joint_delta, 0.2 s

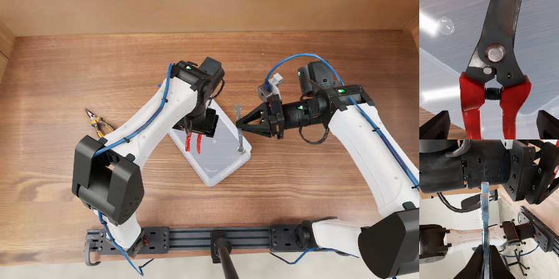R joints 8 87 69 -59 -75 19, 262 -49 272, -7 97 -25, -11 -25 -96, 5. L joints -31 112 93 -75 0 -17, 302 64 129, -6 2 -100, -26 -97 0, 71. Camera 62 30 788, 31 -1 -95, -2 -100 0

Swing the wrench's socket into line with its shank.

R500500500500500500495 L536419483521615499501
